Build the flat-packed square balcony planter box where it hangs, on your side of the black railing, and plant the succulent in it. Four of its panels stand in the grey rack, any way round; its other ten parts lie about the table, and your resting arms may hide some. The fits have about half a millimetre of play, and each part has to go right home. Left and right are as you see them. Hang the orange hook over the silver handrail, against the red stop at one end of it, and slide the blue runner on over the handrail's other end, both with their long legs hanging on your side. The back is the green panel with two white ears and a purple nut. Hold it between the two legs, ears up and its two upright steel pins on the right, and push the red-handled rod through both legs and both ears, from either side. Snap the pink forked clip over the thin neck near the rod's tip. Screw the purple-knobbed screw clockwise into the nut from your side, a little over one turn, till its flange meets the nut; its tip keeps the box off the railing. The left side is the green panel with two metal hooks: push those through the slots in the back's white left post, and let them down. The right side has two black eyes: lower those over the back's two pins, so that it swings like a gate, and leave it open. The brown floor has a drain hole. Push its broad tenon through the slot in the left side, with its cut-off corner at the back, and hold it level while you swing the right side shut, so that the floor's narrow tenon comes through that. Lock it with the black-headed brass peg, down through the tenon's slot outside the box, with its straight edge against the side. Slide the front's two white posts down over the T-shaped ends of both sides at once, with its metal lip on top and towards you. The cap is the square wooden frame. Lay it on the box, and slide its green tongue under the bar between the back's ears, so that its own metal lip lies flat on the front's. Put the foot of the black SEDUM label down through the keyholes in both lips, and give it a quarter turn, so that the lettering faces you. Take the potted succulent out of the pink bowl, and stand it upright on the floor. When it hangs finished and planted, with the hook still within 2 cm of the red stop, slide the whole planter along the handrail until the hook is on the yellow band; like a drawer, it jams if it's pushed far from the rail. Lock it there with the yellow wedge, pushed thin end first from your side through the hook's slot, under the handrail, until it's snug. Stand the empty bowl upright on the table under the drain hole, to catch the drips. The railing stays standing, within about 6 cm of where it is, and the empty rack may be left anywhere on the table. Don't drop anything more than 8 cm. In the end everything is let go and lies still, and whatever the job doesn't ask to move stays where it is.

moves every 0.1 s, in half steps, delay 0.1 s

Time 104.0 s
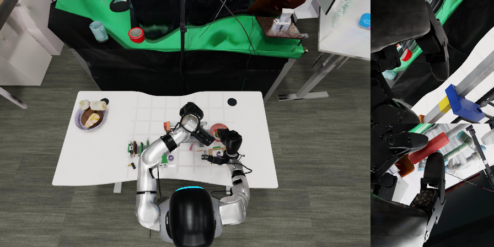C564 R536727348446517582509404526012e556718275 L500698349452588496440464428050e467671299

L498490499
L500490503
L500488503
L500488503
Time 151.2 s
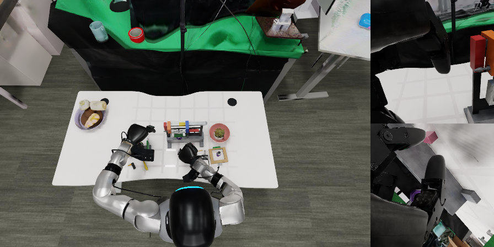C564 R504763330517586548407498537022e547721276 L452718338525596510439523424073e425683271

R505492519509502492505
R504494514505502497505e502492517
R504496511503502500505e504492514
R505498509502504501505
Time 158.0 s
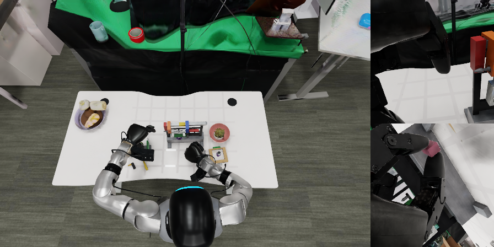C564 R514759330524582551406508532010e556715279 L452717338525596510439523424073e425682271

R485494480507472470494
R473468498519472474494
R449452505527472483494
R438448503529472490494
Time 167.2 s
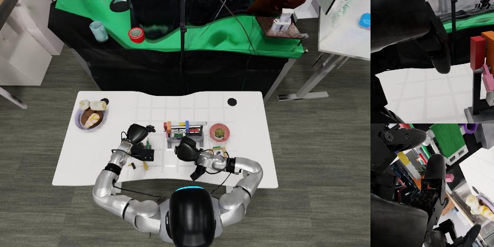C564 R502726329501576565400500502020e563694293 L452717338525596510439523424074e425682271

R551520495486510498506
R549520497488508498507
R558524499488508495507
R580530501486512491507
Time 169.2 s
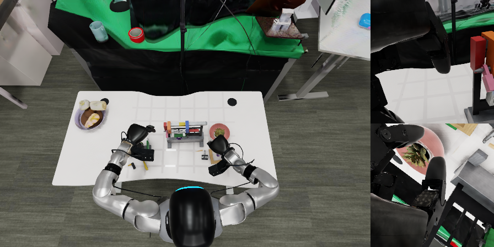C564 R540747328511597520420496559028e575693278 L452717338525596510439523424074e425682271

R520520488489516504505
R516518490490514502505
R516516490492512501505
R516516490492512501505
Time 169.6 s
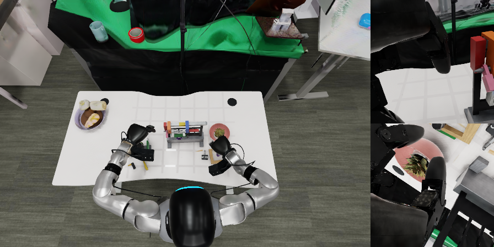C564 R541749327509599515424497565028e575694277 L452717338525596510439523424074e425682271

R516514490493508499505
R514510493496506499505
R511508493496504499505
R509508495496502499505
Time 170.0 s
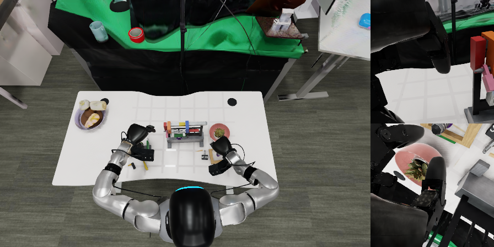C564 R542750326508599512426498568028e575694277 L452717338525596510439523424074e425682271

R509508495497502497505
R509508495497502497505
R507506495498502499505
R505504497498502499505
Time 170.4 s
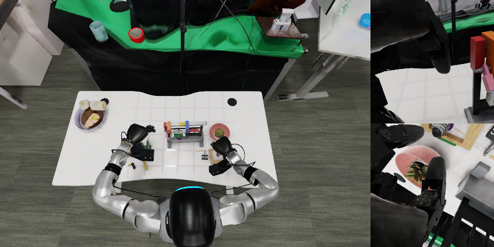C564 R543750326509599511427499568028e575694277 L452717338525596510439523424074e425682271

R504502498500500500505
R503502500500500500505
R501502498500500500505
R500500500500500500505
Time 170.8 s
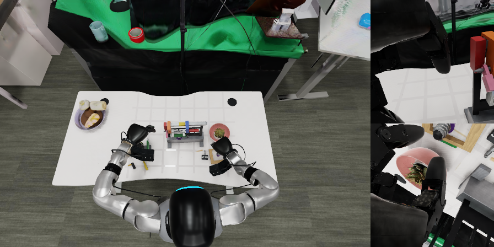C564 R543751326509599511427499569028e575694277 L452717338525596510439523424074e425682271

R498500499500500500505
R498500499500500500505
R498508499500498500500
R498516499500494500500
R502530501499492502496
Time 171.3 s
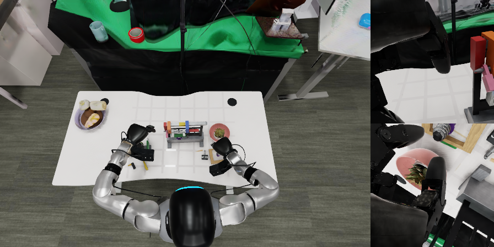C564 R543751326509599511427499568028e575695277 L452717338525596510439523424074e425682271

R504540501499490502500
R504538501500492500500
R506532502
R503518503501498498480
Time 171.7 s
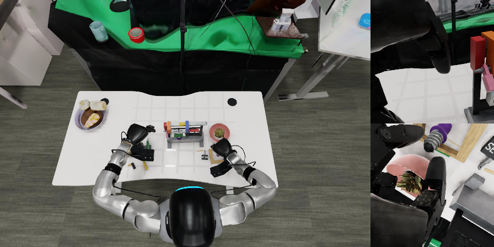C564 R544757326507599511424498565028e574697278 L452717338525596510439523424074e425682271

R502510501498500499480
R500502500498500499486
R500502500498500499493
R500502500500500500493
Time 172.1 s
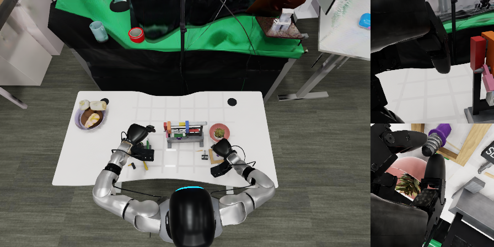C564 R544759326508599511424499565016e573698278 L452717338525596510439523424074e425682271

R500502500500500500493
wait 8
R500494497
R500488497
R500474497
R499460502
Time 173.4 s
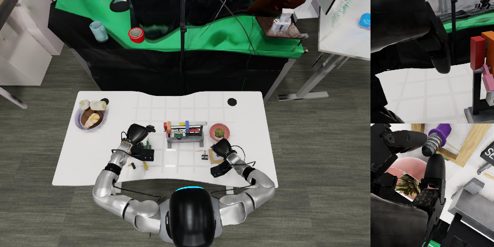C564 R544758326509599510424500565016e574698278 L452717338525596510439523424074e425682271

R499456504
R495460506
R496472507
R496482507
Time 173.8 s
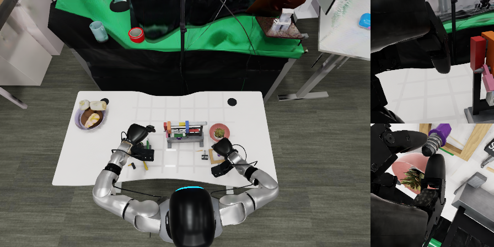C564 R544753325509599510424501565016e575695277 L452717338525596510439523424074e425682271

R496488507
R499488507
R499488507
R498488506
R498490506
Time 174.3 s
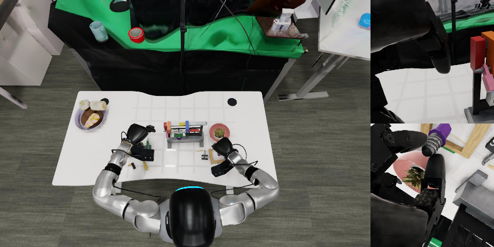C564 R544752325509599510424500565016e575694277 L452717338525596510439523424074e425682271

R499494504
R500496503
hold
hold
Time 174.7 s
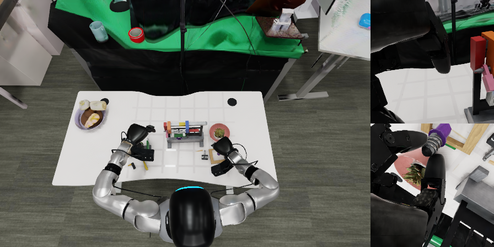C564 R544751326508599511424499565016e575694277 L452717338525596510439523424074e425683271

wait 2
R494498501497498503490 L497506497503502503500
R489494501495498506490 L494512492506502505500
R474486499490496515490 L484530476514504512500
R464480499486496523490 L477544462518506515500
R456472497484492528490 L478548445526512516496
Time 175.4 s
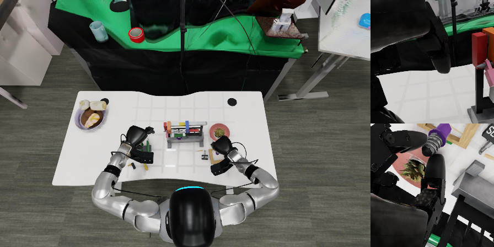C564 R541749326502600508423497564016e575693278 L450720335522596515438526426074e424683269

R453466494483490530490 L486546436527518515500
R461472494485490527490 L492536441524518512500
R465470492487490528490 L500530435522522508495
R466470490487490528490 L502526426523524506495
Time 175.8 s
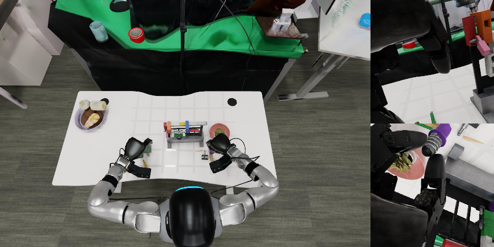C564 R534744326486599500421489561016e575692279 L448726325516595528430531436074e422683262

R468470492488490527490 L502524429519522505500
R473466488487490528490 L509518427519526505495
R472462484486488533490 L510514420522530505500
R477470486490490528490 L508512434515524504500
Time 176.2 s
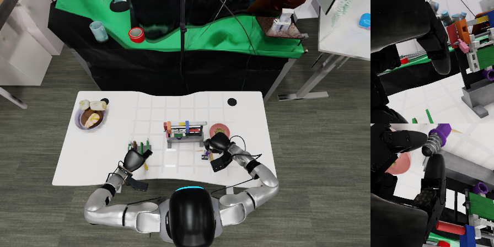C564 R529739324471595491420481557016e575692280 L448729313518590539421537451069e421681257

R485470487490490531490 L513508441516526506500
R484466484489490535490 L515506442519528505500
R485460480487490541490 L513506441524532512494
R484460479487490544490 L514504449525532513494
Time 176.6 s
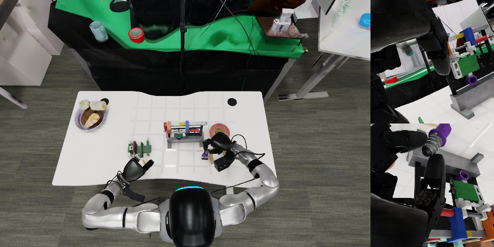C564 R526734321456588483421471553016e575692280 L450728304521585548414539469067e420679253

R487462478487490547490 L514502465527530517494
R487462478489490548490 L512502473526528519500
R488464477490488546490 L512500486527526520500
R486464476493488546490 L511500493527524520500
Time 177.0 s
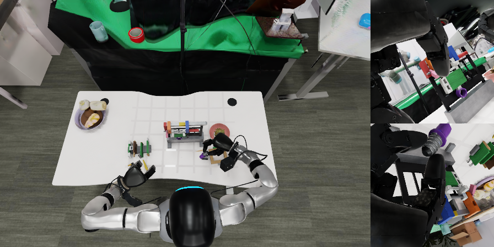C564 R523728317437573474427455551016e574694280 L452727300522577560406534491062e420679252

R488468474496488546490 L513498503530520520495
R489472473497488544490 L515492513534518518495
R492474472500490547490 L515486520537516518495
R493476471503490547490 L515484526537514518500
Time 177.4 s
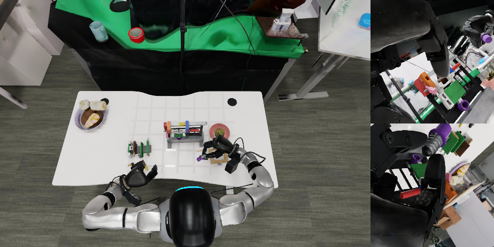C564 R520723313423554467437439547016e572699280 L455725302522565573403523509058e420680253

R496480471504494545490 L518480528537512515500
R499484473505496541490 L522476529538512514500
R501490480503498531490 L528468529538514511495
R501496483503498521490 L534464528539516509495
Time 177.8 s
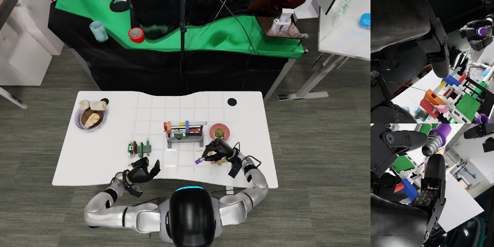C564 R518720308413534465453423544016e569705279 L458720307524547585403511521056e421683255

R502500488499500510490e492520488 L543462520537520505494e504522508
R501502493e495516488 L550460515534522503500e504524511
L557460503531528500495
L565462494527534499500
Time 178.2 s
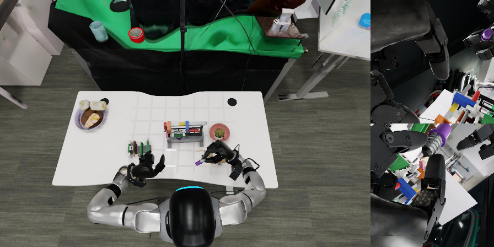C564 R518720307411529466457420543016e567707277 L466713311533527590406503534051e421686258

R498502496 L572470477518540497495
R498502496 L572478467513544497500
R498502496 L571490455503546500494
L571498450499548502495
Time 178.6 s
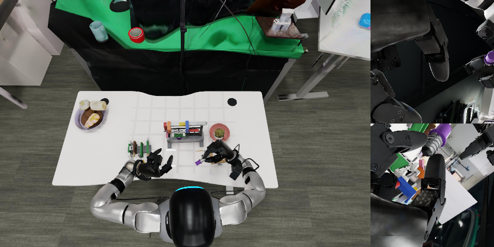C564 R518719307411529466458420543016e567708277 L476707309553515583416498554046e423688262

L569510443493546505493
L567516441491546508495
L565526447491542514500
L560530456493536518500
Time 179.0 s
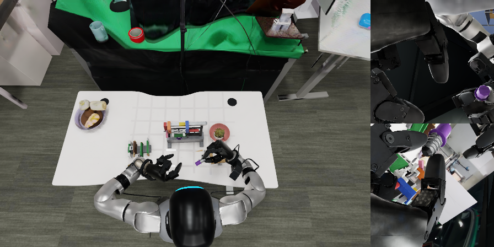C564 R518720307411528465458420543016e567708277 L487706302573517567433496574040e424689267

L551532464495528519500e518500538
L542530478499518517500e516496534
L534528484498510514500
Re494510495 L530526489499506510500
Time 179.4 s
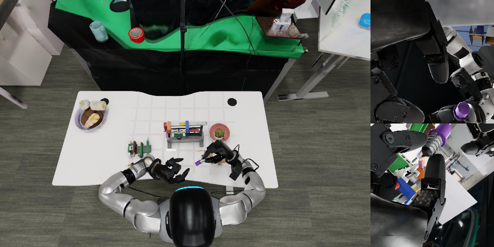C564 R518720307411528465458420543016e567708277 L495710298580524556445489583040e427690273

Re494510495 L523522491499504510500
R502498504 L520518491501504508500
R502498504 L516518493501504508500e510492519
L516516493501504506500e510490522
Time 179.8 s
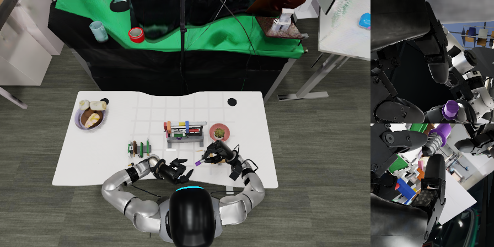C564 R518720307411528465458420543016e567709276 L499712298579527555448484584040e429690276

L516516493501502506500
L515516494497500503500
L511510493
L505508494
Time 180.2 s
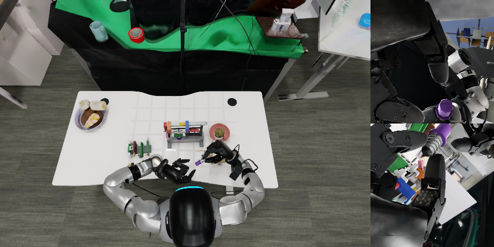C564 R518719307411528465458420543016e567709276 L501713298579528555449481584040e431689279

L502508494
L502508494
L502508494
L504506493
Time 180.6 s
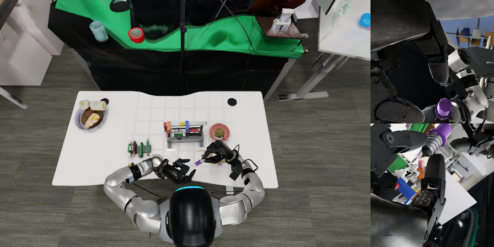C564 R518720307411528465458420543016e567709276 L501714298579528555449481584040e431689279

L502504494
L501502496
hold
hold
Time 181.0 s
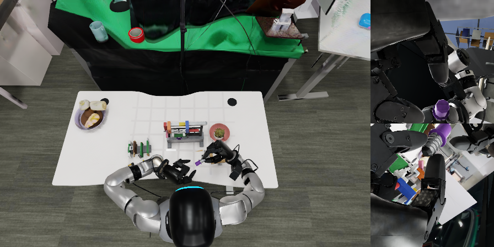C564 R518720307411528465458420543016e567709276 L502714298579529554449481584040e431689280

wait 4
L506504505499500502494
L515506510497500500494
L518508515497500500493
L516508518497498497495
L513506519
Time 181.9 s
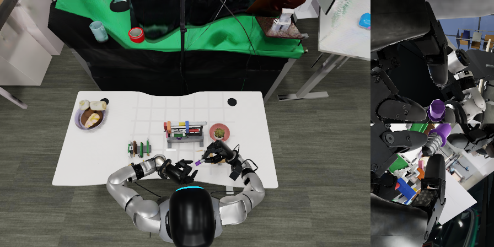C564 R518720307411528465458420543016e567709276 L504715298580529553450482585034e433690281

L511504517e516490521
L507502514e512482520
L508502512
L508506512
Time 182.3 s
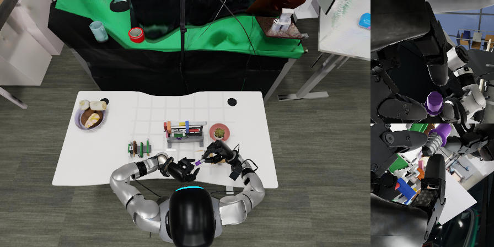C564 R518720307411528465458420543016e567709276 L507716300580529552451483585032e436690284

L510502513
L505500512500496500476
L502498510500496500476
L501496508500498500483
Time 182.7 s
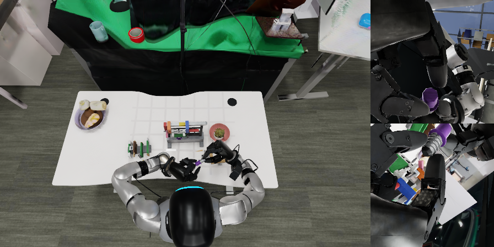C564 R518720307411528465458420543016e567709276 L508717301580530553450484585021e437690286

L502496504498500499494
L500496503498500499494
L500496503500500497494
L500496503
